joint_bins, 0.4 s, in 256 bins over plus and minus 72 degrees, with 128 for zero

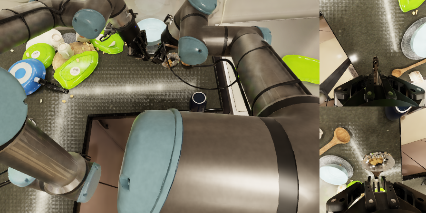R joints 93 -75 102 -123 -60 -77, 518 77 183, -1 51 -86, -100 -2 0, 35. L joints -95 -97 -108 -67 70 95, 516 123 171, 0 -35 -94, 100 0 0, 13. Camera 38 -145 794, 40 20 -89, 32 -95 -7

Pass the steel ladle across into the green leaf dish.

128 128 128 128 128 128 1 128 128 128 128 128 128 0
